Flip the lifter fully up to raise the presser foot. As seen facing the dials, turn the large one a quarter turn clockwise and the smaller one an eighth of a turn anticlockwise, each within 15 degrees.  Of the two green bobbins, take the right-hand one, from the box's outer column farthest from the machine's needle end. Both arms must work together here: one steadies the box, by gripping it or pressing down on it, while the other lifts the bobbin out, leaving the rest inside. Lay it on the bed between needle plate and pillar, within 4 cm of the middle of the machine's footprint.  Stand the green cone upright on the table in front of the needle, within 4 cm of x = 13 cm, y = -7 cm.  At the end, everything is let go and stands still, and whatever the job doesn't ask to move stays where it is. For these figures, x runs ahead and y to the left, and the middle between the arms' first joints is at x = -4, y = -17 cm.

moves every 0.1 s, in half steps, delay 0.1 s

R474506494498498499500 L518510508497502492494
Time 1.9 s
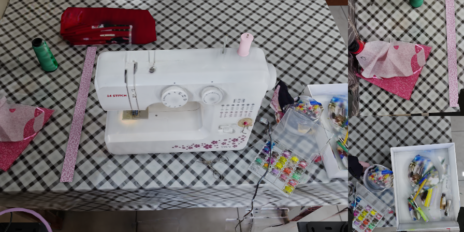C559 R612602342498588547600502500090 L392603341500589547600501498090

R446512489495496496500 L538520514492504484494
R426516480493494495500 L552530520488506476490
R423514472496496494500 L564536522487508469493
R435512464497502492500 L569534522486508466490
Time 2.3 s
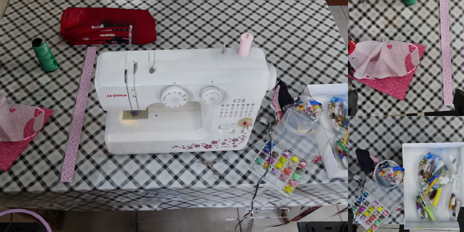C559 R602605342496589545600502506090 L396605343506590543600495496080

R439512459499504491500 L571530521487506464493
R442512457502504490500 L573530522487506464490
R446514454503506488500 L573530522488506462494
R451512451507506488500 L574530520488508462491
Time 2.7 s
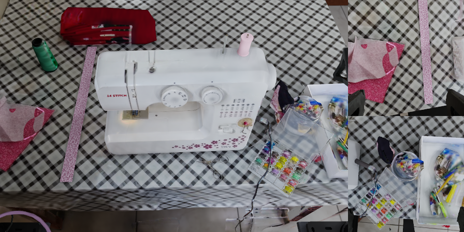C559 R587607335496590544599498513090 L406612347522591536598479493066

R455512451509506489500 L574528520488508462493
R461510449513506490500 L576528521485508463490
R463506448516506492500 L576526521485508463493
R467504445521504496500 L577528519485508463490
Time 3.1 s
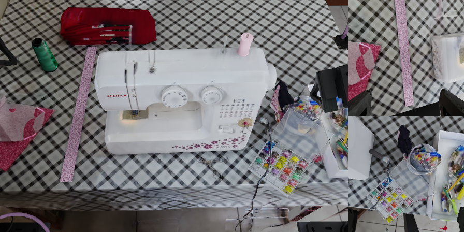C559 R575609326496588548598493520090 L415617351536589529593465491054

R470502446524502499500 L575526518486506462493
R473500450529502503500 L576526516486506462491
R473496456531502509500 L575524518486508462494
R468494463534502512500 L577524519484508461490
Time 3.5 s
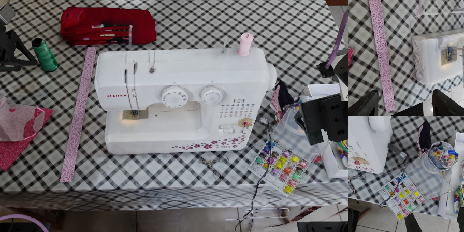C559 R567611316491583555596492527090 L423621354548585523588453492044

R464490472535502515500 L577524517484508461493
R460488481536502517493 L576524516484508461490
R456486486537504520493 L576522514484508461493
R453486493539504521500 L576522516484508461491
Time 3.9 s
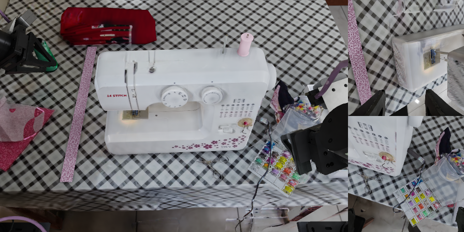C559 R559612308482575563594494534085 L432626357561578516579440492032

R447484497540504523500 L576522514484510461494
R441484506540504523492 L574522514482510460490
R437482511540504523492 L574520514481510462493
R430482517541504521489 L574518514481508462490
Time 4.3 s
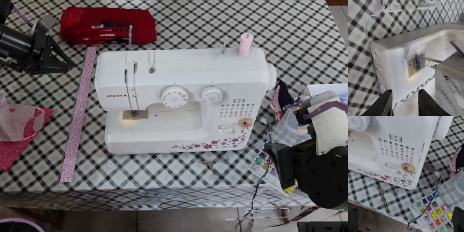C559 R550612306472563573593498537078 L442632361572569508569428494020

R424482521541506521493 L574516514484508461493
R421486523542508519489 L574512515485508459492
R425484525542508519492 L569510516484508461500
R444482520537508515500 L554506510485508468500
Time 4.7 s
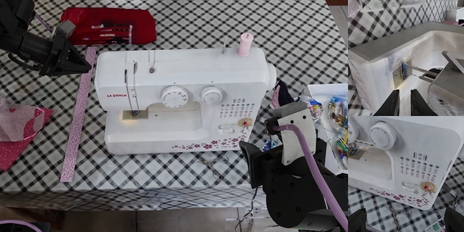C559 R538615308469549582593498536065 L451637364581558502558419497008

R454482518535510515492 L549502507486506470494
R462482514533512514493 L544492508490506472494
R466490514532512511500 L544490509492506473500
R474492511529512508500 L541494506490506476500
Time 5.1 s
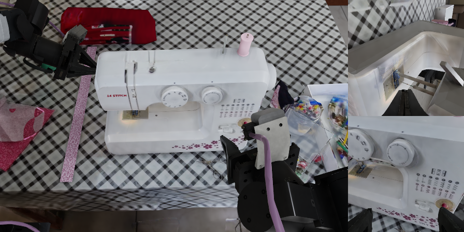C559 R529616310469535589594499533056 L457641366587549497549413500000

R486484507523510507500 L531490504492506482500
R489484506521510507500 L523484503494504484500
R493490506521510507500 L517482501496504488500
R496500505523512503500 L515482500496504488500
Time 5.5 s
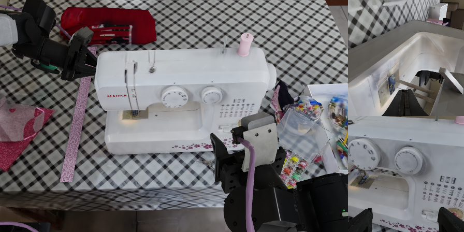C559 R526616311470527591595501531056 L459642367589546496546411501000

R494502504521512502500 L513484499496504490500
R494498504522514505500 L514484497496504490500
R497494503519512506500 L510488496494502493500
R502492501514510504500 L507494494493502495500
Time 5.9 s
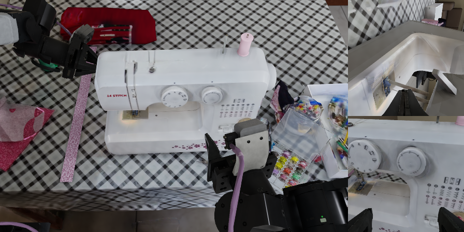C559 R524619312473520594596500527056 L461640367590543495543410501000

R504486500510508502500 L502498496
R507486499509506499500
R505488498509506499500
R505490498507506499500
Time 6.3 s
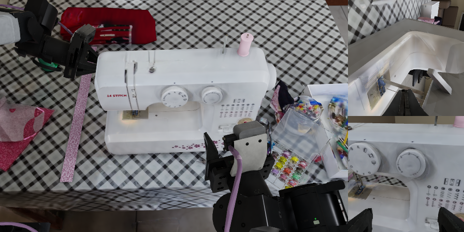C559 R524618312475517595597501525056 L461639367591541494541409502000

R505494498505504498500
R504496500
R502496501
hold
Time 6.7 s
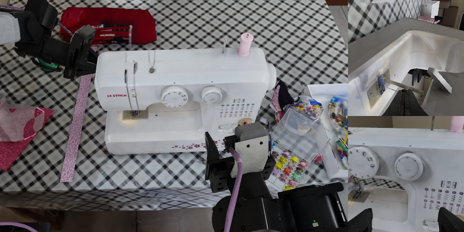C559 R524617312477515596597500523056 L461639367591541493541409503000

hold
hold
R491498527500506500500 L522508498500506500500
R484496554500512500500 L547514496498510499500
R477494575499516502500 L568520492494516500500
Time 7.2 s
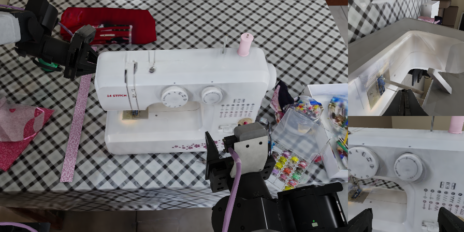C559 R524618314480514597598497521056 L463640367591541492541409502000

R474492582498516506500 L578522485492518499500
R474492567497510507500 L574516489490516498500
R477494555497508507500 L567512491490514498500
R480500548497506507500 L545490495490510498500
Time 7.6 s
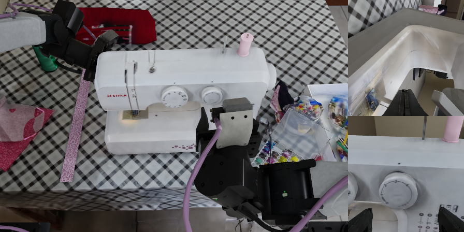C559 R523617326492514599600496509056 L475644365590540481541409500000

R482502544497506507500 L526472494492506499500
R485502531497502507500 L511454494492502499500
R486500518497498507500 L502448494494500500500
R485498509497496507500 L503458493494500500500
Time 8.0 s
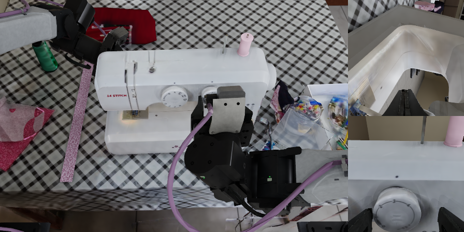C559 R522618331496514599600496504056 L479641366589540479541409500000

R486498507498494506500 L501458492
R488498508498496506500 L501458492
R489500506498496506500 L501458492
R491502505498496506500 L503458493
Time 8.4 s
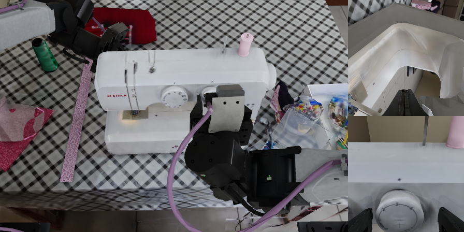C559 R522618331496514599600497505056 L479637366589540478541409502000

R492502503 L501458492
R495500502 L502458490
L502456490
L503454488
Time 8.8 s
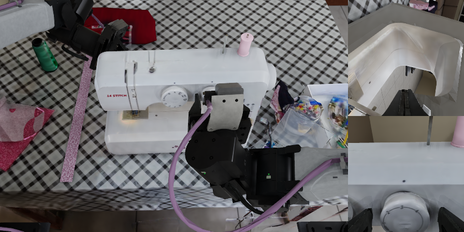C559 R520618332494515599600500507056 L479635366589540477542409503000

L503452488
L502456490
L502460490
L502462490
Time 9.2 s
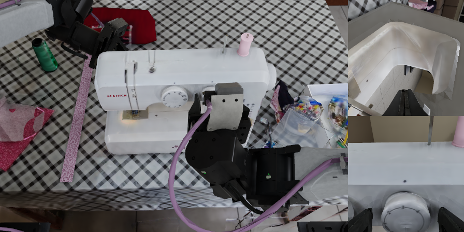C559 R520618332493515599600500507056 L479634366589540477542409504000

L502464490
L502464490
L503466493
L503474493
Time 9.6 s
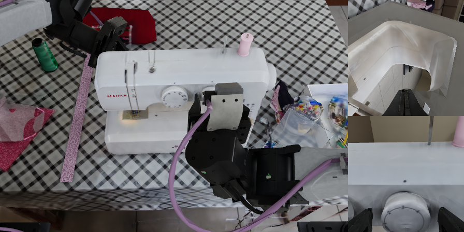C559 R520618332493515599600500507056 L478632366589540478542409504000

L504484495
L504484495
R502500501501500498479 L504482495
R502500501500500500479 L505478493
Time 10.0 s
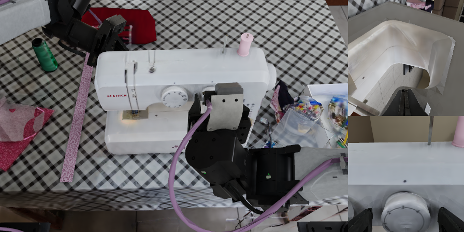C559 R520618332493515599600500507051 L478631366589541478542409503000

R502500501500500500489 L504478495
L504478495
R501502498502496470500 L506478496
R501502498502492442500 L506478496
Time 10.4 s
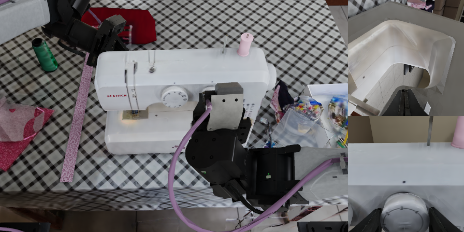C559 R521618332494514599600498507040 L478631365588541478543410504000

R500502500504488417506 L505492498
R501502498505486405500 L502508501
R501502498506486396500 L480506507505494498500
R503502499505486394500 L457504515508488501500
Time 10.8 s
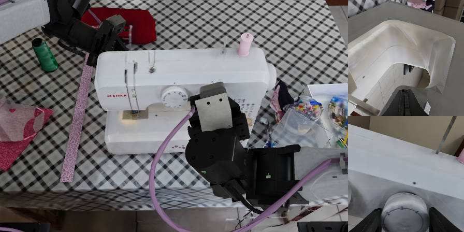C559 R520617332493515599593465511040 L478631365588541478543410504000

R503500499504490422500 L431504519510482506500
R503500499504494450500 L418508531512480512500
R504500500502498470516 L409522536518478520514
R504500500501500483516 L403550540520478530508
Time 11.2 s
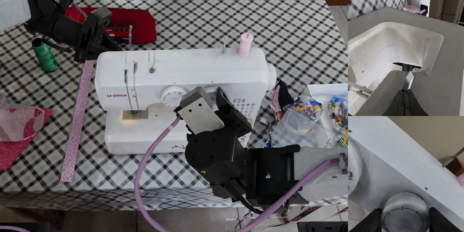C559 R520617332493515599574435515042 L471624366590541486541409501001

R504500500501500492511 L397580539522480542515
L394596542528480548508
R502496484501496498500 L391600543532482554513
R504494469500492500500 L387600544533482557507
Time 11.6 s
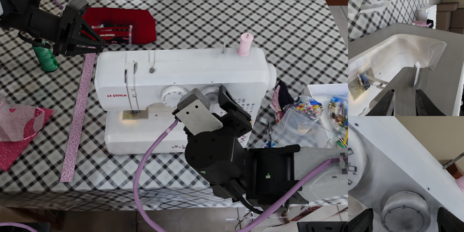C559 R520618332493515599570430515055 L460623369587549499549413494019

R501492461499490502507 L385596547537482557516
R497490455501488503507 L381596548538482559513
R483490467501492503500 L378596549538480559513
R470494479 L376592553538480559507
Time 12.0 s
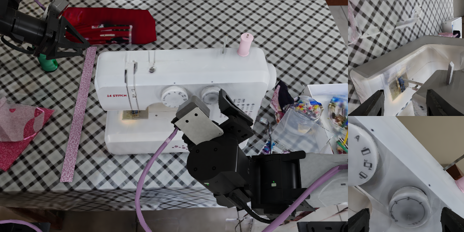C559 R519617328488515598568429519061 L447627371577562515564425484037

R458494487500500500507 L376590554538480559516
R446492490500502500507 L373586556538480559513
R444496488 L371584555538480559513
R446500489 L369582554540478560507
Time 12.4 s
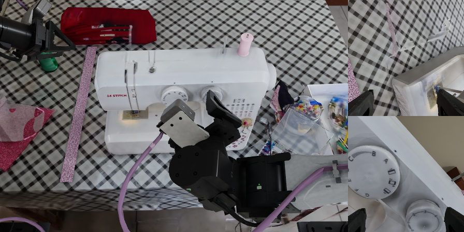C559 R510616326487516598567428520067 L433632375562571534579443476057

R454502490502502501500 L367578553540478560510
R459504494 L367574553540478560507
R471502501502504501500 L366568557540478560516
R482500508501506503500 L364566556540476560513
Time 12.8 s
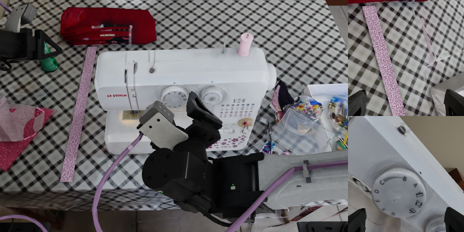C559 R503617326488516598566427520067 L421637379546573551589464472072

R491498516501508503500 L370566557537476557513
R498500521502510505500 L377564557534476553506
R501500524502512505500 L394566562528478546500
R501502524502510505500 L409568562523480540500
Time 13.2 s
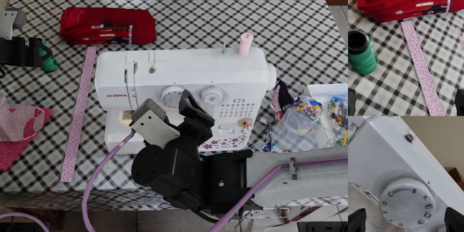C559 R502618328490516598565427518067 L411641383533570564594481472084

R499498519502508505500 L423574555514482534500
R500496511502506505500 L436586545504482528500
R498494504501504507500 L442588535499482523500
R497494501501504507500 L446584530496482520500
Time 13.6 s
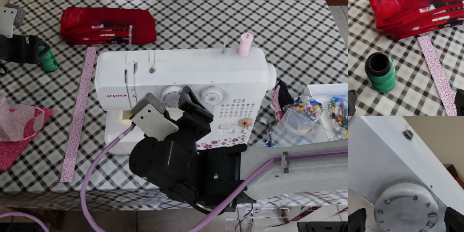C559 R502618331493516599565426516067 L407643390527565571596491472084

R497494501501504507500 L450578527496482520500
R500494500502504505500 L451576525494482519500
R500498500 L450572527494482519500
L452570528495484517500
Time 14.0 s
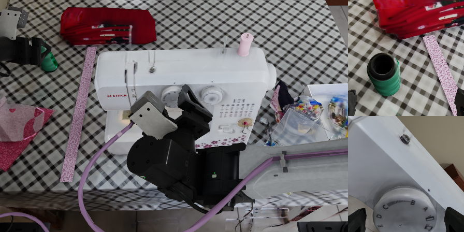C559 R502617331494515599567427515067 L406646392525566571596492473084

L454564528497484518500
L455558525497484518500
L457556521497484518500
L456554518498484516500
